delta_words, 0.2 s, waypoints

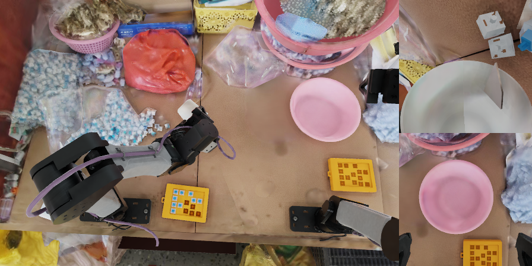R 409 543 288, 2 89 46, 100 0 -4, 90. L -21 779 317, 10 58 81, -66 65 -38, 69. Camera 842, 0 95 32, 100 0 0

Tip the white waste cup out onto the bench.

R right 0 L left 1 up 6 away 30 tipaway 3 tipleft 2 close 6
